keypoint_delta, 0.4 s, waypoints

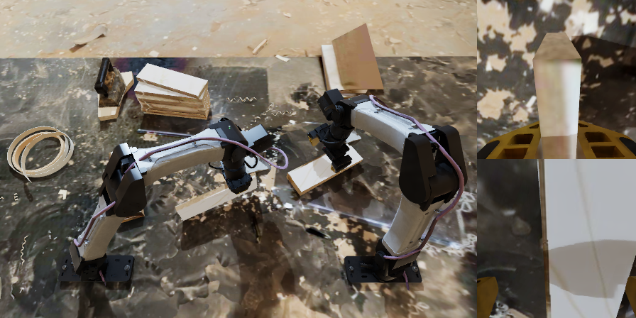R 268 786 492, -5 100 6, 49 8 -87, 94. L -12 772 381, 6 100 0, 41 -3 -91, 16. Camera 859, -1 85 52, 100 1 0

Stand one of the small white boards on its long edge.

R506507494509510487512490477 L494507499477502516490500486
